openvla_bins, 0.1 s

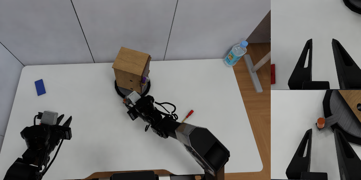R -26 61 865, -56 -31 77, 73 -62 28, 35. L -275 112 723, 17 -53 83, 98 18 -9, 32. Camera 879, -1 -42 -91

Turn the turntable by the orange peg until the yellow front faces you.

128 128 130 128 128 128 95 128 128 128 128 128 128 84
